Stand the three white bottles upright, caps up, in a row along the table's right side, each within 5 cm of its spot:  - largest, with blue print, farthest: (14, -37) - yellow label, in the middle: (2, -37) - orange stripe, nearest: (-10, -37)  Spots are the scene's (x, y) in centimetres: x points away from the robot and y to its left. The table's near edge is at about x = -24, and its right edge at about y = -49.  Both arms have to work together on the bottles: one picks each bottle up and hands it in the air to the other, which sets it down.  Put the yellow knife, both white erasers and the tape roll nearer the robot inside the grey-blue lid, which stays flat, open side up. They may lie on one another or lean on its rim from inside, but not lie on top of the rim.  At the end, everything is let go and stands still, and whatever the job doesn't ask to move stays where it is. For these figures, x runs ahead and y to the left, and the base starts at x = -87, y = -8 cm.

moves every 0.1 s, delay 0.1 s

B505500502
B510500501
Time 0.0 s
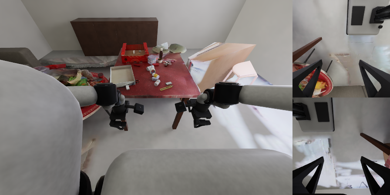C546 R561614323500600501502499600089e615527269 L472616321501600497498497400089e415527271

B515500500
B518500500
B519500501
B519500500
B519500500
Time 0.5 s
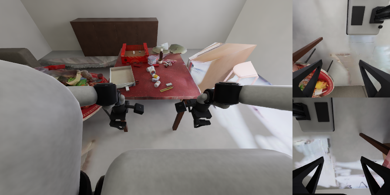C545 R562611324500600501501499600089e616523270 L472612322501600497499497400089e416524271

B519499500
B519499500
B519499500
B519499500
B519499500
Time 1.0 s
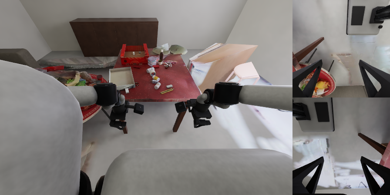C546 R561615324500600501501499600089e615527270 L471616321501600497499497400089e415528270

B520499500
B520499500
B520499500
B519499500
B519499500
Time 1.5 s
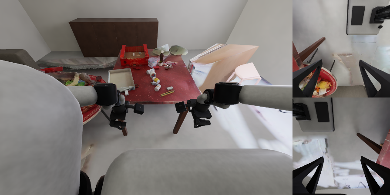C546 R561617322500600501500499600089e615529268 L471618319501600497500497400089e415530268

B519499500
B519499500
B519499500
B519499500
B519498500
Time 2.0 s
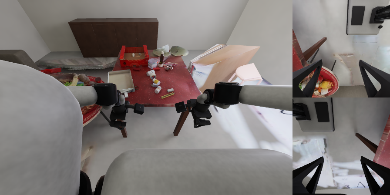C546 R563613322500600501500499600089e618526269 L474615319501600497500497400089e418526267

B520498500
B520498500
B520499500
B519499500
B519499500
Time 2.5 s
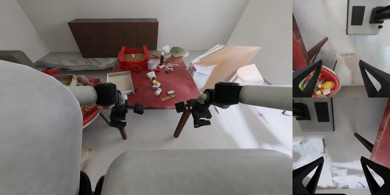C546 R559611325500600501500499600089e614523271 L470612322501600497500497400089e414524270

B519499500
B519499500
B519499500
B519499500
B519499500
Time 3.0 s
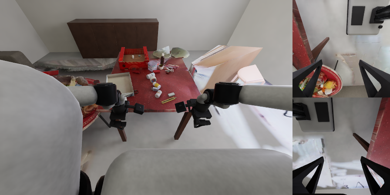C546 R559615323500600501500499600089e614527270 L469616319501600497500497400089e414528268

B519498500
B520498500
B520498500
B520499500
B519499500
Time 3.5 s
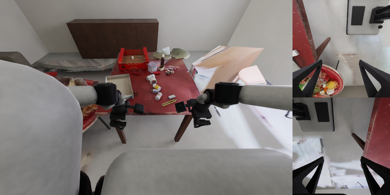C547 R561618321500600501502499600089e614530266 L471619319501600497498497400089e415530269

B519499500
B519499500
B519499500
B520499500
B520499500
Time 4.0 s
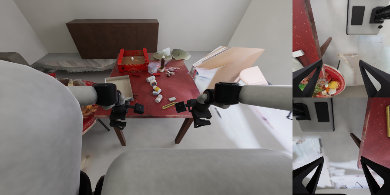C546 R561617322500600501501499600089e616529268 L472618319501600497499497400089e416530268

B519499500
B519499500
B519498500
B519498500
B520498500
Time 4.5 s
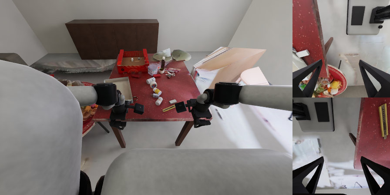C546 R561616324500600501500499600089e616528271 L472617321501600497500497400089e416529270

B520499501
B520499500
B519499500
B519499500
B519499500
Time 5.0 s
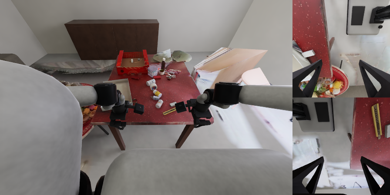C546 R561616324500600501501499600089e616529270 L472618322501600497499497400089e416529271

B519499500
B519499500
B519499500
B519498500
B519498500
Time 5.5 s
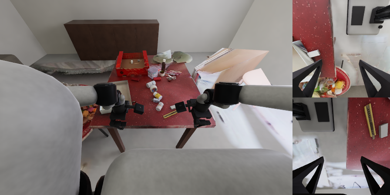C545 R561614325500600501500499600089e616526271 L472615322501600497500497400089e416526270

B519498500
B520499500
B520499500
B520499500
B519499500
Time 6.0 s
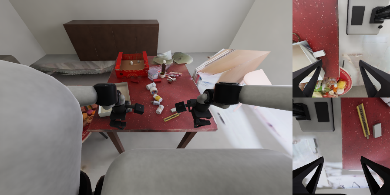C546 R559613324500600501502499600089e613526268 L470615322501600497498497400089e413526272

B519499500
B519499500
B519499500
B519499500
B519498500
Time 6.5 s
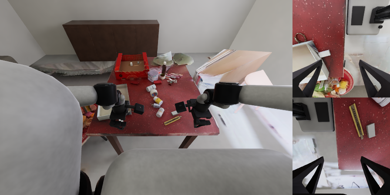C546 R563615323500600501500499600089e619527270 L474616320501600497500497400089e419527268

B519498500
B520498500
B520499500
B520499500
B519499500
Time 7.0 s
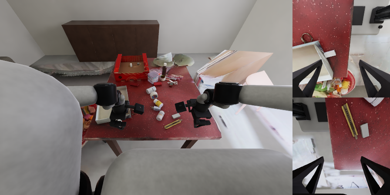C546 R559613323500600501501499600089e613526269 L469615320501600497499497400089e413526269

B519499500
B519499500
B519499500
B519499500
B519499500
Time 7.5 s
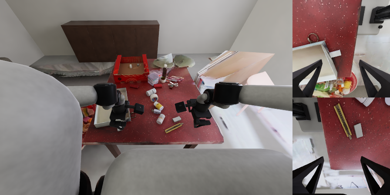C546 R556619324500600501500499600089e611531270 L467620321501600497500497400089e411532269

B519498500
B520498500
B520498500
B520499500
B520499500
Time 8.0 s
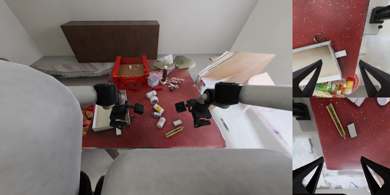C546 R559615323500600501501499600089e613527269 L470616321501600497499497400089e413528270

B519499500
B519499500
B519499500
B519499500
B519499500
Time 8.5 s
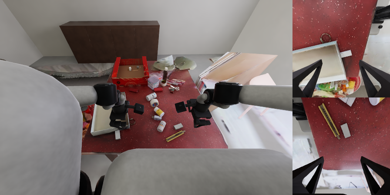C546 R562618325500600501501499600089e616530270 L472619323501600497499497400089e416531272

B519499500
B519499500
B519498500
B519498500
B519498500
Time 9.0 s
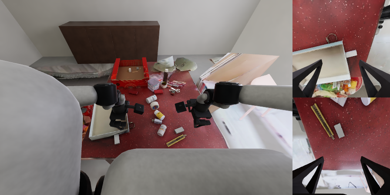C546 R558616324500600501502499600089e612528269 L468617322501600497498497400089e412528272

B520499500
B520499500
B520499500
B520499500
B519499500
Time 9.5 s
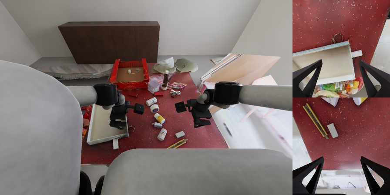C546 R561612327500600501501499600089e616525272 L472614324501600497499497400089e416525273

B519499500
B519499500
B519499500
B519498500
B514498500
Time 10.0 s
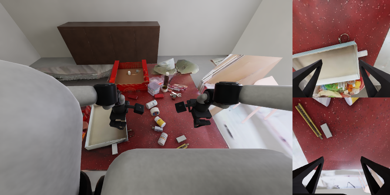C546 R560617322500600501501499600089e614530267 L471618320501600497499497400089e414530269

B509499500
B505499500
hold
hold
hold
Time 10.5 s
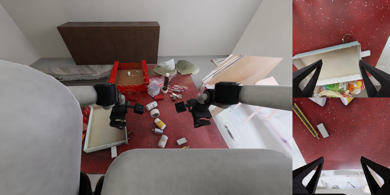C546 R563617324500600501501499600089e617529270 L473618322501600497499497400089e418531272

hold
R495502492500497500460 L510501506500499500463
R489503484500494500460 L519502513500497500463
R480505470500489500468 L537503523501496500477
R475504465501485500488e495490500 L548504527501494500500
R470505458500483500500e492489504 L560505531500494499500
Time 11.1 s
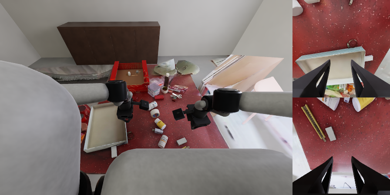C546 R558620315501600499491501600044e616529270 L481619328499600499506499400050e422536280

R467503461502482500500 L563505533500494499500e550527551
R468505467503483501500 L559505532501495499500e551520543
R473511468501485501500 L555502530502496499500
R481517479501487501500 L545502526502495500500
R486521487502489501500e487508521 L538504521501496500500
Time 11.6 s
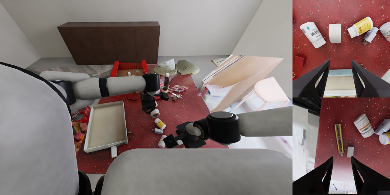C546 R545625294501600498464502593043e613529274 L506622343500600499517499401051e443548301

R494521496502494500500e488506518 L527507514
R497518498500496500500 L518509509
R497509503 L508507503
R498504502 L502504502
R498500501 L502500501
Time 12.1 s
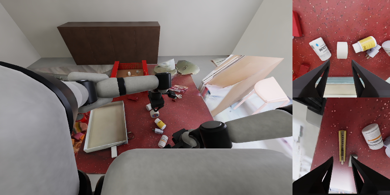C546 R543632292501600499456501590043e609532280 L516625348499600499520499402051e454552306

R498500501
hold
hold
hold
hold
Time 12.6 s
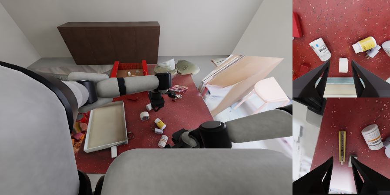C546 R542632292501600499456501590043e609533280 L516625349500600500520500402051e454552306

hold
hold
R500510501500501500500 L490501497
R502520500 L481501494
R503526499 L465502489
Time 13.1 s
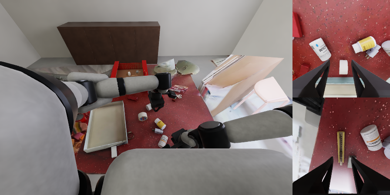C546 R542636293500600500457501590043e609535281 L514625348500600500519500402051e451552304

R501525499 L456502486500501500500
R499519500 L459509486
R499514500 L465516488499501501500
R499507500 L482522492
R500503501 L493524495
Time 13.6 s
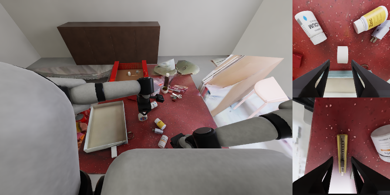C546 R543644292501600499457501590043e608541283 L498629343500600500517500402051e439552297

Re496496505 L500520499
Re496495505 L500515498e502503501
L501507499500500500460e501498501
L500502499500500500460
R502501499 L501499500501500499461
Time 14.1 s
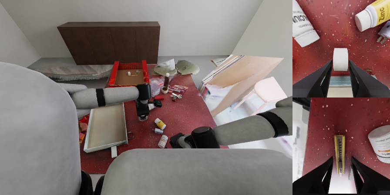C546 R542644293500600500457500590043e607541284 L497636342499600500517500402030e439554297

R502500499 L501499500500500499471
L501499499499500500471
L500499499499500500471
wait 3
L500500498
hold
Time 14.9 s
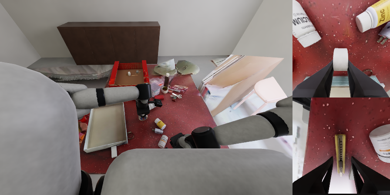C546 R543644293501600500457500590043e607541284 L497636343500600501517501401030e439554297

hold
R500502499
R500503499
R500503500501501500460
R500502500501501500460
R499501499500500500470
R500501500500500500481
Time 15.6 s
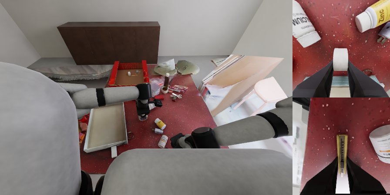C546 R542644293500600500457500590019e607541284 L497636343500600500517500401030e439554297

R500501500500500500481
R500501500500500500481
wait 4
L500488500
L500476500
L494457503
L487446505
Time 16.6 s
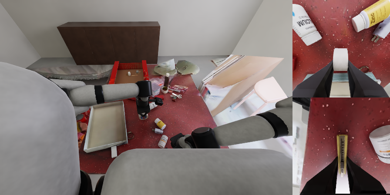C546 R542644293500600500457500590019e607541284 L498628341500600498516498401030e437548295

L463455513
L443471518502498501490
L428491516500496501490
L426498515500496501490
L431501515501497501490
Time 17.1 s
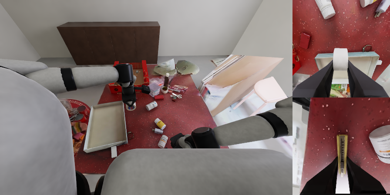C546 R542644293500600500457499590019e607541284 L474614348501600500518500402030e427533287

L436502514
L449508510
L459514508500498501490
L477519504
L489521502
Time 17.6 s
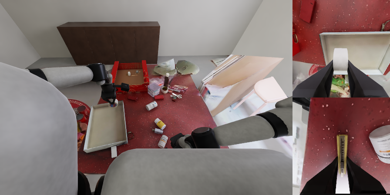C546 R542644293500600500457499590019e607541284 L452617353500600500520500402030e421531280

L497513501
L500505503
L499500504
L499499504
L499499504
L499500504
L499499504
L499500504
L499500504
L499500504
L499500504
L499500504
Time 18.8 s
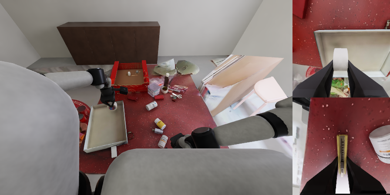C546 R542644293500600500457499590019e607541284 L450622352500600499521499402030e421533280

L500499502
hold
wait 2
R501488499 L500510501
R501474499 L500519502
R493453502 L501526500
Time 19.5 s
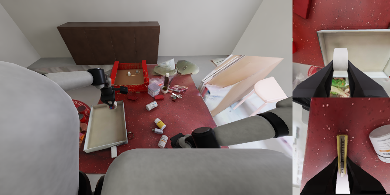C546 R542643292500600500457500590019e606540284 L450623354499600501520501402030e421534280

R485441506 L501527497
R461455512 L501520498
R441474518e458519548 L501514499
R425491513e440536558 L501507501500500500517
R423497510499497501490 L500502501500500500517
